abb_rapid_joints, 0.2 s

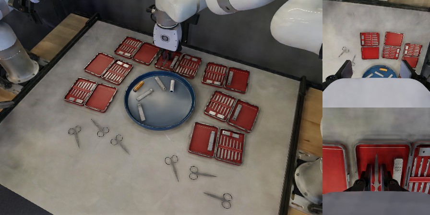R joints -26 51 0 107 -1 55 66, 292 53 18, 0 0 -100, 1 -100 0, 14. L joints 0 -37 -1 51 4 91 -2, 19 273 337, 8 9 -99, 99 7 8, 89. Camera -358 -215 703, 50 23 -83, 40 -91 -1
T_ROB_R: MoveAbsJ [-25.6,51.4,0.0,107.2,-1.3,54.8,65.9], vmax, fine, tool0;
T_ROB_R: g_MoveTo 14.1;
T_ROB_L: MoveAbsJ [0.4,-37.0,-1.4,50.9,3.9,90.7,-1.9], vmax, fine, tool0;
T_ROB_L: g_MoveTo 88.8;

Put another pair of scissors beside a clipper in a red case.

T_ROB_R: MoveAbsJ [-25.6,49.3,0.0,106.9,-1.2,56.8,65.9], vmax, fine, tool0;
T_ROB_R: g_MoveTo 13.9;
